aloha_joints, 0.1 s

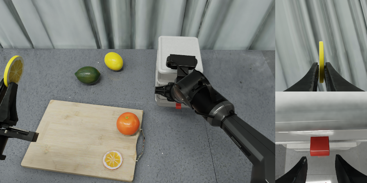R joints 28 109 -92 -19 47 42, 443 -108 91, 56 -2 -83, -4 -100 0, 31. L joints -1 39 -34 34 -29 -23, 246 233 347, 90 -21 39, -13 -97 -23, 5. Camera 2 4 653, 62 2 -78, 3 -100 0
[-0.013, 0.688, -0.598, 0.589, -0.502, -0.407, 0.05, 0.495, 1.908, -1.610, -0.340, 0.828, 0.730, 0.29]

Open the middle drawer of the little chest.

[-0.013, 0.688, -0.598, 0.589, -0.502, -0.407, 0.01, 0.523, 1.836, -1.518, -0.363, 0.801, 0.783, 0.30]
